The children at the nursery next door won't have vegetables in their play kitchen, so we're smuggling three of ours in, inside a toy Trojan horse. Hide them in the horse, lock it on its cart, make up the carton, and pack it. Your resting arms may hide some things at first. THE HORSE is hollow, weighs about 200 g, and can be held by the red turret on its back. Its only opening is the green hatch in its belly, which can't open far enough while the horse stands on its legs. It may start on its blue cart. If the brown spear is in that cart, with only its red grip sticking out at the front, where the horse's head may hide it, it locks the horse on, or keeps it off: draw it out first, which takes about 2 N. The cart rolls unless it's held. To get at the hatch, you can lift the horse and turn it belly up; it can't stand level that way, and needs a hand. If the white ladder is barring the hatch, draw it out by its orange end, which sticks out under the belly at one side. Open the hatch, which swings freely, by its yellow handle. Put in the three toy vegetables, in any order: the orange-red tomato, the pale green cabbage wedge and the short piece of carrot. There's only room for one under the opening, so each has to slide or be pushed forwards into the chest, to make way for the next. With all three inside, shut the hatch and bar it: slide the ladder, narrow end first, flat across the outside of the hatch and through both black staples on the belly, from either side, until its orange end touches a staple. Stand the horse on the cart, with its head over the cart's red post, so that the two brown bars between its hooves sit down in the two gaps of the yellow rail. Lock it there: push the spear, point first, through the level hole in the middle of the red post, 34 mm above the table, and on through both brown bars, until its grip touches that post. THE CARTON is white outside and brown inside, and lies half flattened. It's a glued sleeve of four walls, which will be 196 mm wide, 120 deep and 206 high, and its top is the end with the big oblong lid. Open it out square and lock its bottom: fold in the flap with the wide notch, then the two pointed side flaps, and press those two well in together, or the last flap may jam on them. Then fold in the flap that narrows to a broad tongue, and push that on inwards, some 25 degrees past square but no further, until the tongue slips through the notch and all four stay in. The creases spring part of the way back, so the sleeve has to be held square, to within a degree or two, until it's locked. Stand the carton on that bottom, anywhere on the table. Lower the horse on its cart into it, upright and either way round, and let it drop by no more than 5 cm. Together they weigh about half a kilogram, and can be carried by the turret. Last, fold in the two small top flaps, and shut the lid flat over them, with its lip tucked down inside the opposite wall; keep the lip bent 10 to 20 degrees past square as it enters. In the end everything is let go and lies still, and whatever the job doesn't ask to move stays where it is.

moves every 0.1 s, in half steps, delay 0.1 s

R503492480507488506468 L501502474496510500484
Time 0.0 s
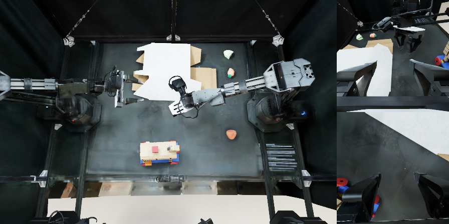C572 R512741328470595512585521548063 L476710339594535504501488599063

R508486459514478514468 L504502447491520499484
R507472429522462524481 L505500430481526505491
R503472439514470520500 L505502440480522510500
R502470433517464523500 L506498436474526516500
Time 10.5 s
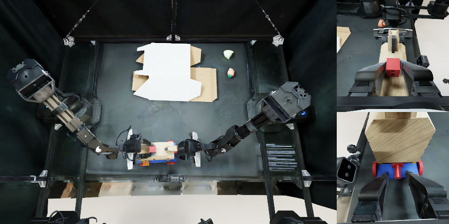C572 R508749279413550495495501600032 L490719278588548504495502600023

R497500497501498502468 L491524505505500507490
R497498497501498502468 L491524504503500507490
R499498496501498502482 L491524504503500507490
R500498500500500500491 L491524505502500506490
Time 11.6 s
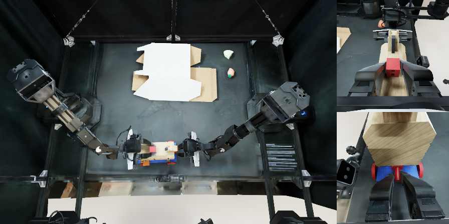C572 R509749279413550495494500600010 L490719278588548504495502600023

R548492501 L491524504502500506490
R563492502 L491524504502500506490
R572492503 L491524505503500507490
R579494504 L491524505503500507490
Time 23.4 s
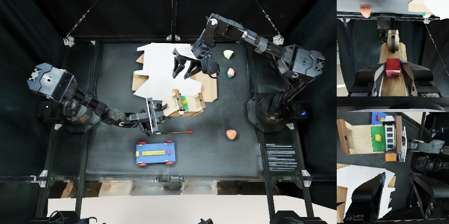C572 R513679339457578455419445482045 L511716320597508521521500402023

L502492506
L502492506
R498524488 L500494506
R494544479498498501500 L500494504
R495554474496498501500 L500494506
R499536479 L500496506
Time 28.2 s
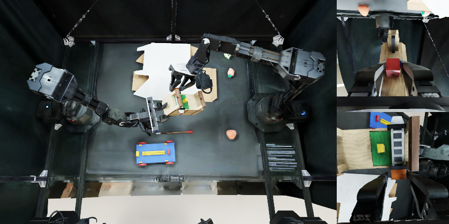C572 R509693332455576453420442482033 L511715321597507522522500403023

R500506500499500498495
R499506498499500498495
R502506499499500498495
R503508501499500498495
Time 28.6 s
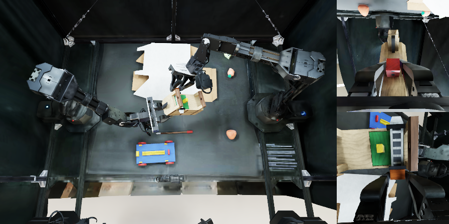C572 R509693331455576453420442483028 L511715321597507522522500403023

R503506501499500498495
R502508499499500498495
R503506501499500498508
R502506499
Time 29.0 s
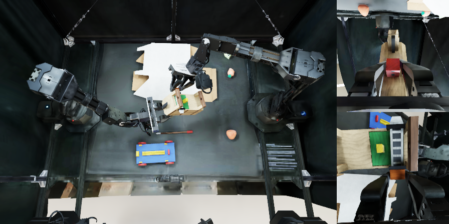C572 R509693331455576453420442483028 L511715321597507522522500403023

R501506502
R502506499
R500506511
R497506520
R493506539
R488504554
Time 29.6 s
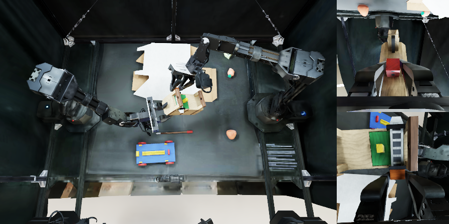C572 R509693332456576451420442482028 L511715321597507523523500403023

R484506577 L500498496
R481506591 L499498492
R482502594 L500500494
R482502594 L500500494
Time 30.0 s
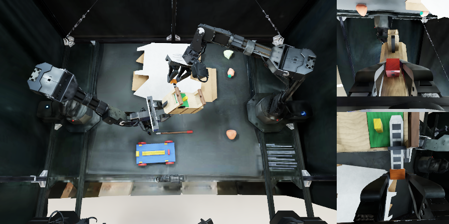C572 R505694347456576452420443482028 L511715322597506523523500403023

R498494584 L500500496
R513490579499504498500 L500500496
R545482534484512504500 L500500496
R571472496471522513500 L499500496
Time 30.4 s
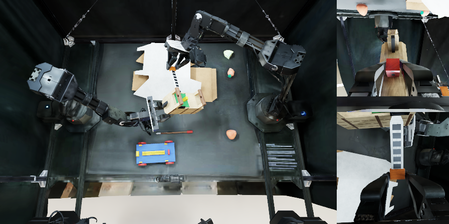C572 R509693357454573449420442489028 L511715321597506523523500403023

R576468474462534525500
R568468470458542531500
R559474475459548533500
R558478478459550533500
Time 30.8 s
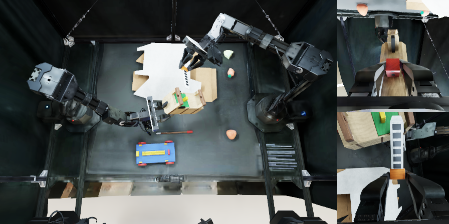C572 R519688352433553448431430517028 L511715321597506523523500403023

R560478477461554534500
R561482479464556535500
R565484480466558534500
R569488478466558534500
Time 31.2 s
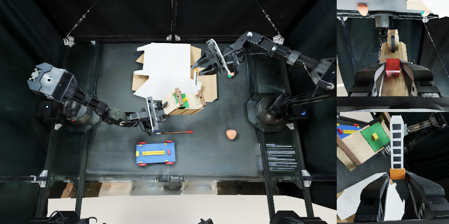C572 R532683346408522469464424554028 L511715321597506523523500403023

R576502475463556531500
R580518470460554530500
R577556471451548517500
R569590474439542504500
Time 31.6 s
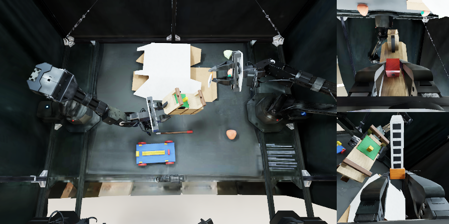C572 R544683341400501494495432573028 L511715321597506523523500403023

R553614482436532484500
R541628484433526470500
R536632488454522451500
R534638483470514439500
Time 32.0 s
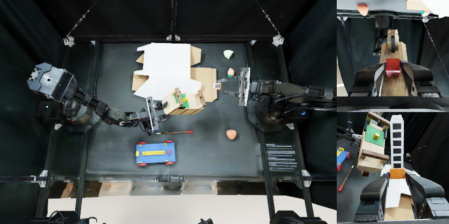C572 R553701338402515510504461592028 L511715321597506523523500403023

R535634485484508429500
R534624487494506427500
R529606487488508428500
R524590489479514433500
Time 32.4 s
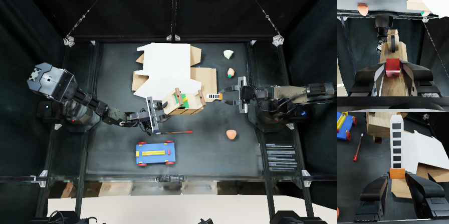C572 R559722335417554512494471595028 L511715321597506523523500403023

R518576491470522439500
R518570491465524443500
R520578490467524442500
R522588492470524439500
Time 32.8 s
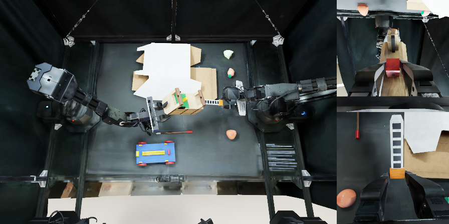C572 R563736333443582507500492600028 L511715321597506523523500403023

R521586492482514451500
R515580494492504467500
R509564501498500484500
R505554502501500491500
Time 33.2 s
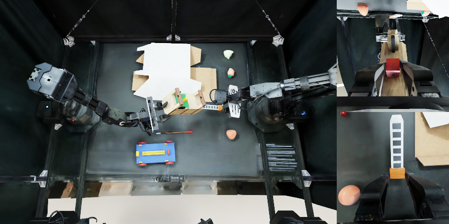C572 R565750331463593502505500600028 L511715321597506523523500403023

R508546505
R508540505
R508530503
R508524503
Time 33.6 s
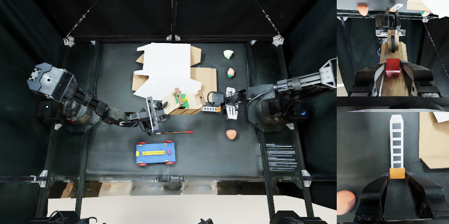C572 R565754331464593502505500600028 L511715321597506523523500403023

R508518503
R508514503
R510512503
R508510503
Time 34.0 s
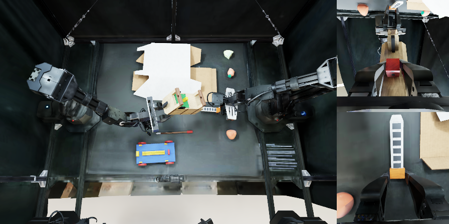C572 R565755332464593502505500600028 L511715321597506523523500403023

R510512503
R510512503
R508510503
R510512503
R510510503
R510512503
R508510503
R510512503
R508510503
R508510503
R508510503
R510510503
R508510503
R510512503
R510512503
R508510503
R508510503
R508510503
R510512503
R510510503
R508510503
R510516503
R510520505
R510520503500498496517
R510516503500498496516
R510512505501500497510
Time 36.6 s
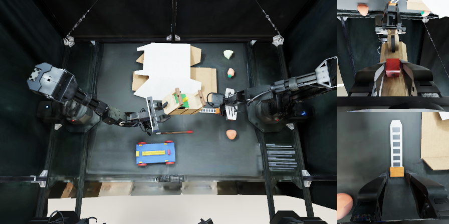C572 R565756331464593501504500600042 L511715321597506523523500403023

R510512505
R508510505
R508510503
R508508505
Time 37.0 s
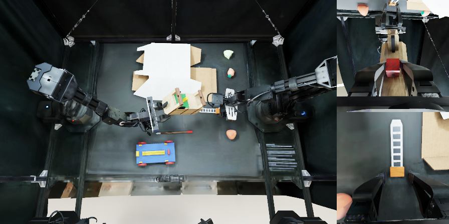C572 R566756331463593502504500600044 L511715321597506523523500403023

R508508505
R508510505
R515488505
R523464504
R512428504502496493495
R494404502503494492495
R481392501503492490495
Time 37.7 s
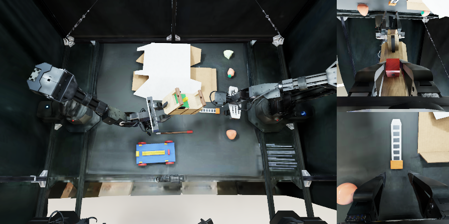C572 R567745331466594501503500600040 L511715321597506523523500403023

R474390499502492489495
R469390497502490489500
R469392497502490489500
R467392498502490489500
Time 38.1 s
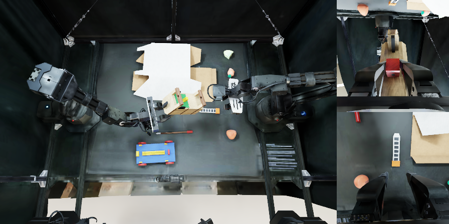C572 R563725330471596500499500600035 L511715321597506523523500403023

R466394496503490486500
R466394496503490486500
R468396495503488486500
R464396496503488486500
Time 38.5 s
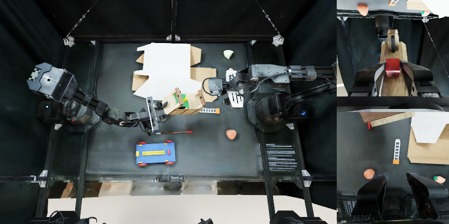C572 R558705329479598499493500600035 L511715321597506523523500403023

R458398497501490487500
R441408492501490487500
R427420489501490487500
R406448484501488487500
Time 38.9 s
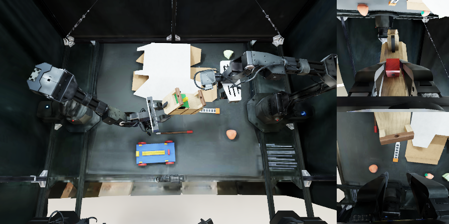C572 R549689328487599498487501599035 L511715321597506523523500403023

R394468480502488489500
R394488480502490489500
R399496481503490490500
R415498485503492492500
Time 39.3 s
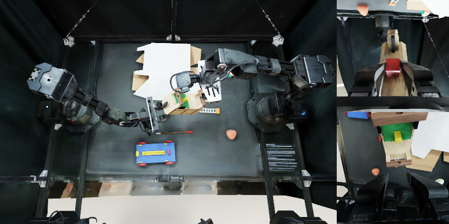C572 R531685324495600497481502598035 L511715321597506523523500403023

R429498488502494495500
R450498493
R465496498502498499500
R480496499
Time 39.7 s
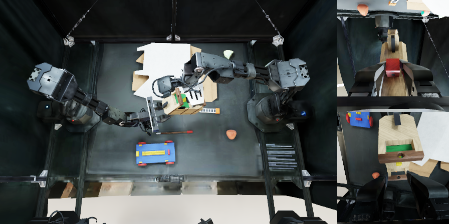C572 R521685322498600497479502598035 L511715321597506523523500403023

R491496499
R496496501
R498496501
R498496501
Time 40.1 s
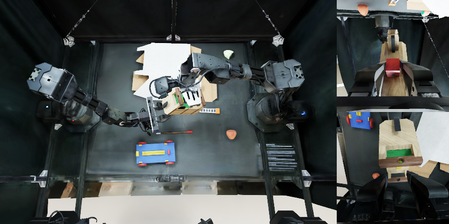C572 R520686322498600497478502598035 L511715321597506523523500403023

R498496501
hold
R498496501
R498496501
R499496503
R496496501
R498496501
R497496503
R499498503
hold
R499496503
hold
R500496504
R499496503
R499496503
R499498503
R499496503
hold
R497496503
hold
R498514507
R500530511501498502500
R501538513501496502500
R504534511
R502526512
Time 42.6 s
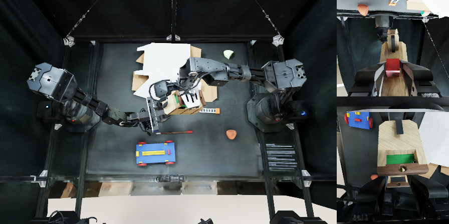C572 R520693322499600497476502597035 L511715321597506523523500403023

R504518509
R501510508
R502506506
R501502508
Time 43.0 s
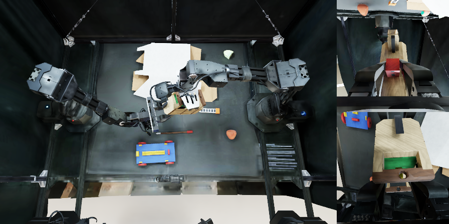C572 R520695322498600497476502597035 L511715321597506523523500403023

R500500506
R501496508501500502495
R501496508501500502495
R501496508501500502495
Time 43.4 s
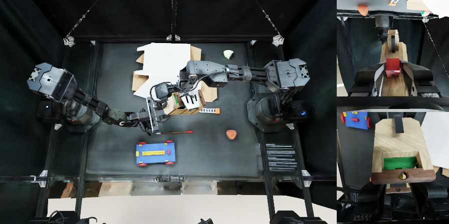C572 R520695322498600497476502597030 L511715321597506523523500403023

R500496506501500502495
R500496506501500502495
R503498507501502502495
R502498506501502502495
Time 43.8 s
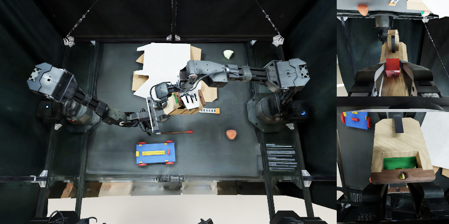C572 R520695322498600497476502597025 L511715321597506523523500403023

R502496506501502502495
R502496506501500502495
R502496506501500502495
R502496506501500502495
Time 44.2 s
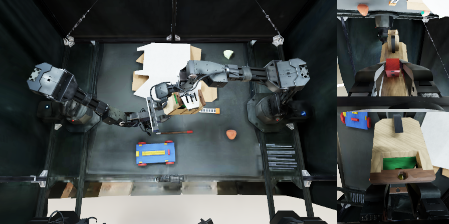C572 R520696322498600497476502597018 L511715321597506523523500403023

R502496506501500502495
R500494506501500502495
R502494506501500502495
R504496505501500502495
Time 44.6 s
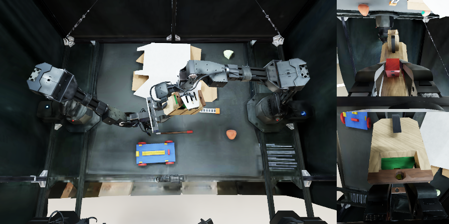C572 R520696323498600497476502597013 L511715320597506522522500403023

R502494506501500502495
R504494505501500502495
R502496506501500502509
R502496506
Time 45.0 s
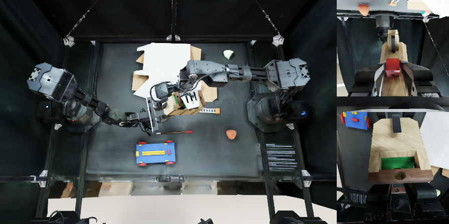C572 R520696323498600497476502597013 L511715320597506522522500403023

R504494505498502511500
R505494507495502521500
R507494506493502533500
R508494505490502540500
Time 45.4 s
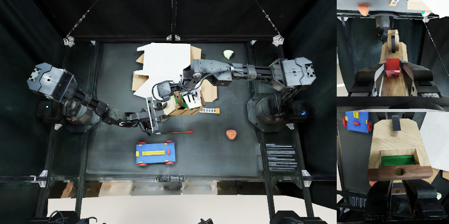C572 R520695323487599495476502597013 L511715320597506522522500403023

R508494505488502543500
R509496507489502545500
R510498505489502545500
R510498505489502545500
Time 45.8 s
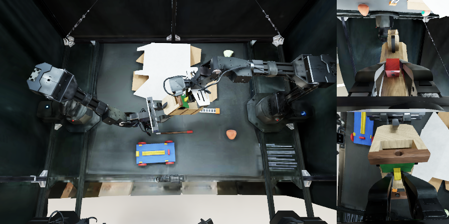C572 R521695323462592488475502597013 L511715320597506522522500403023

R508498505489502545500
R508498505487502545500
R508500505487504545500
R507502506487506545500
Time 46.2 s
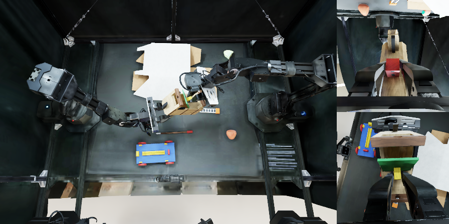C572 R523695323438577482475502597013 L511715320597506522522500402023

R506502504487504545500
R506502504487504544500
R507504506487506539500
R507504506486508537500
